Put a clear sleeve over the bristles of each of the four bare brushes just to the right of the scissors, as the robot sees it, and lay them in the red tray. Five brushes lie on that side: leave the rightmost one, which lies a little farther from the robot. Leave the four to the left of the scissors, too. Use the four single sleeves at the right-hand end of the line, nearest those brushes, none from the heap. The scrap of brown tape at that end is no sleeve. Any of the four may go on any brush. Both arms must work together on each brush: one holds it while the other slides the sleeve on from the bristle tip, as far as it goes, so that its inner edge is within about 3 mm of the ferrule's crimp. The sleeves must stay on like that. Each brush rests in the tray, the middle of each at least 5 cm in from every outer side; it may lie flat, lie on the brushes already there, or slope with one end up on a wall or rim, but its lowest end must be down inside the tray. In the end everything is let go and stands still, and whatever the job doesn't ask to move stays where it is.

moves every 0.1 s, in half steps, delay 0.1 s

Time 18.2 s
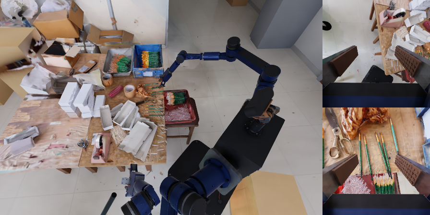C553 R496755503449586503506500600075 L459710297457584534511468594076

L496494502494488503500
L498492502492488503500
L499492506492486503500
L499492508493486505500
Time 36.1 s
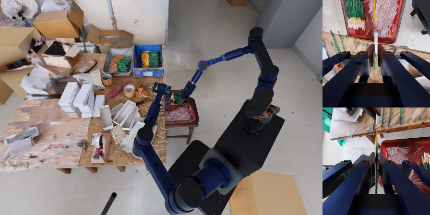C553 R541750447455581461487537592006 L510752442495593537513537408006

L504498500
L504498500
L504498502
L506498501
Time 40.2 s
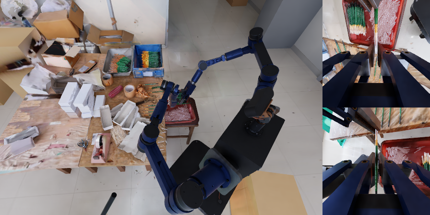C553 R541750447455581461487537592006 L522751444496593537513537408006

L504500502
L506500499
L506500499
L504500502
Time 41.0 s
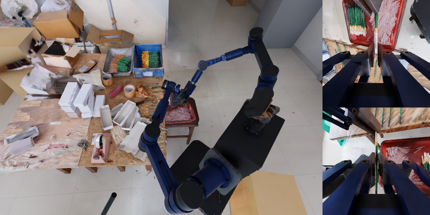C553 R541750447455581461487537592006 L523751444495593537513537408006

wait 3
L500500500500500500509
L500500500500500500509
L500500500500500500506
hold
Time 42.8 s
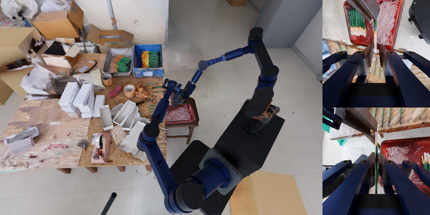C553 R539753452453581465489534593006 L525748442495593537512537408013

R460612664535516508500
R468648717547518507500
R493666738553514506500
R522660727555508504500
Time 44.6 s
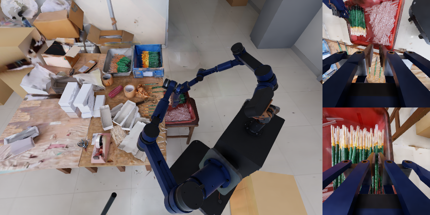C553 R541805525446581522498472596006 L525748442495593537512537408013

R500506500
R500506500
R500506500
R500506500
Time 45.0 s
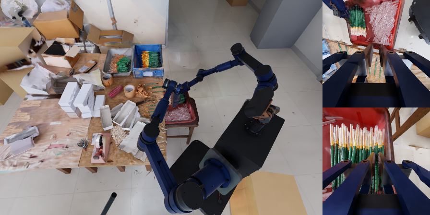C553 R541806525446581522498472596006 L525748442495593537512537408013

R500504500
R500502500500500500509
R500502500500500500509
R500502500500500500507
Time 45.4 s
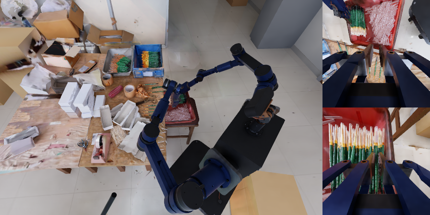C553 R541806526446581523499472596012 L525748442495593537512537408013

R500500500
hold
hold
hold
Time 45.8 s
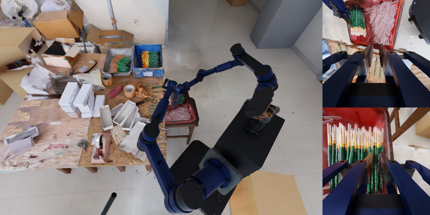C553 R541806526446581523499472596012 L525748442495593537512537408013

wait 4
R492488497498500500500
R466456486492500499500
R436414469486500498500
R416374447482496500500
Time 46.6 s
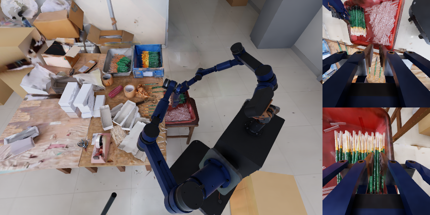C553 R535798521448584517498479598013 L525748442495593537512537408013

R411348430478492500500
R420338414478488500500
R435342409480486502500
R457374422484488502500
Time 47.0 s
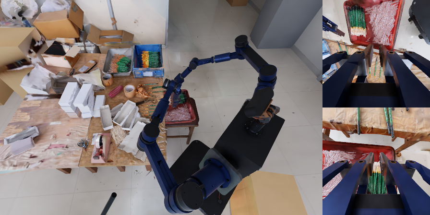C553 R520766503448585499490495599013 L525748442495593537512537408013

R474418451490492501500
R490466481
R496492498
hold
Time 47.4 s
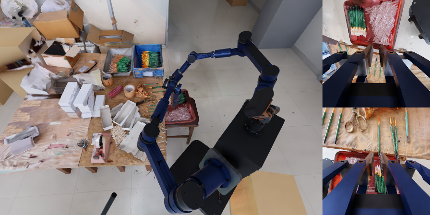C553 R516755497447585493486500599013 L525748442495593537512537408013

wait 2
R492502501
R472508505
R450514506
R434520501
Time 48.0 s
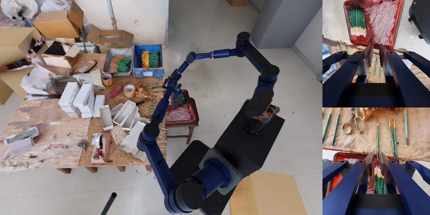C553 R511757498447585493487500599013 L525748442495593537512537408013

R425524494
R424524488
R432520490
R448516484
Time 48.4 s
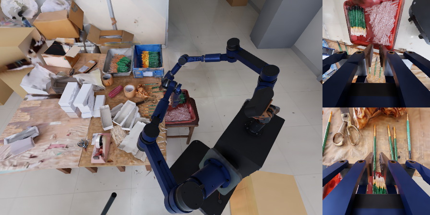C553 R496762497448585493487500599013 L525748442495593537512537408013

R468510485
R487504491
R498500496
hold
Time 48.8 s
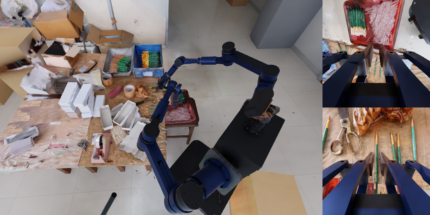C553 R492763496448585493486500599013 L525748442495593537512537408013

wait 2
L495506491498504502500
L477520460488510503500
L457536424478520504500
L444548396472528505500
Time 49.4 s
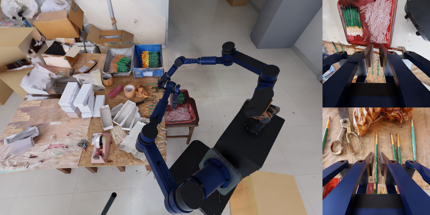C553 R492763496448585493486500599013 L520752434496596529503529404013

L440550376468530504500
L443546372468532502500
L452536381472530499500
L465526401477522497500
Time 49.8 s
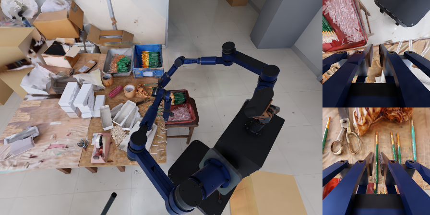C553 R492763496448585493486500599013 L509762407498600507478506403013

L479516436486514498500
L491506477494506499500
hold
hold
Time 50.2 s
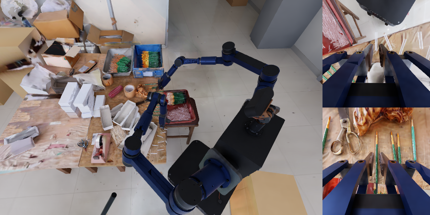C553 R492763496448585493486500599013 L505763399500600500472500404013

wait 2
R500502500 L500502500
R498504500 L500504500
R498506500 L500504500
R498506498 L500506502
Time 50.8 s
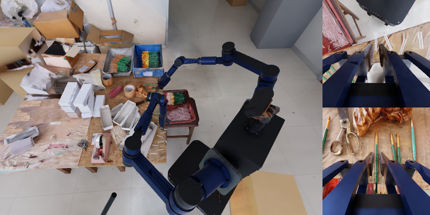C553 R491763496447585493486500599013 L505764398500600500472500404013

R498504500 L500506502
R498504500 L502504500
R500506500 L502504500
R500506498 L500506500
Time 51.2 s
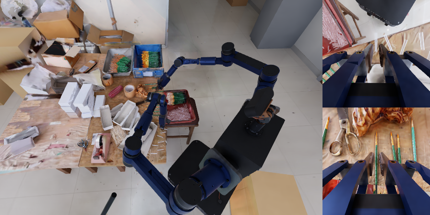C553 R491764495447585493486500599013 L506765398500600500472500404013

R498504498 L500506500
R498504500 L500504500
R498506500 L500504502
R498506500 L500506502
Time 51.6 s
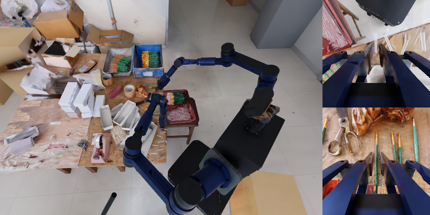C553 R491765495448585493486500599013 L506766399500600500473500404013

hold
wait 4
R500502500 L498500500
R498504498 L498502500
R498504498 L498502500
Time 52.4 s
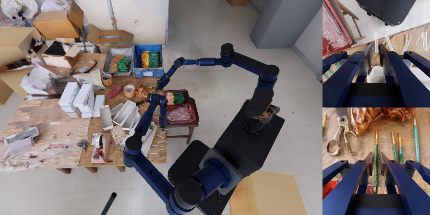C553 R490765495448585493486500599013 L505767399500600500472500404013

L498504500
R500504500 L500504500
R498506500 L500504500
R498506500 L500506500
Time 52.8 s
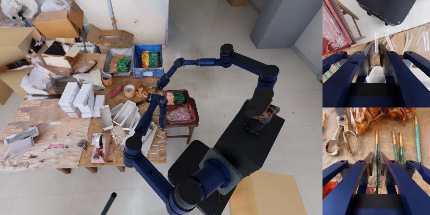C553 R490766495448585493486500599013 L505767399500600500473500404013

R498504498 L502506500
R498504500 L502504500
hold
hold
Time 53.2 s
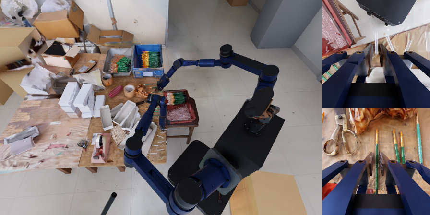C553 R490767495448585493486500599013 L505768399500600500472500404013

hold
hold
R500500500500500500494 L500500500500500500493
R500500500500500500494 L500500500500500500493
hold
